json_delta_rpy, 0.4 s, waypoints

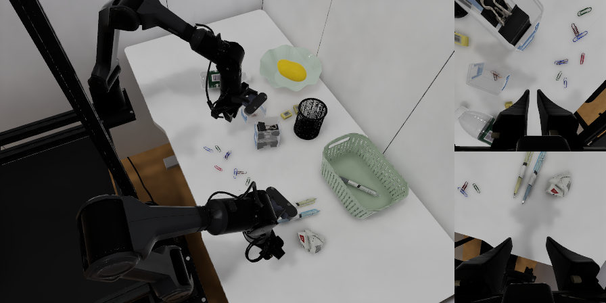R 206 -296 108, 14 10 -99, 31 -95 -5, 64. L 302 75 81, 0 -1 -100, -89 -45 0, 13. Camera 38 -514 883, 21 50 -84, 92 -40 -1

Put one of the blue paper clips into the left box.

{"right": {"position": {"x": -0.2, "y": -0.2, "z": 0.1}, "rotation": {"roll": -0.1, "pitch": 0.0, "yaw": 0.1}}, "left": {"position": {"x": -90.9, "y": -31.5, "z": -20.1}, "rotation": {"roll": 0.6, "pitch": 0.6, "yaw": 10.3}, "grip": 0.22}}
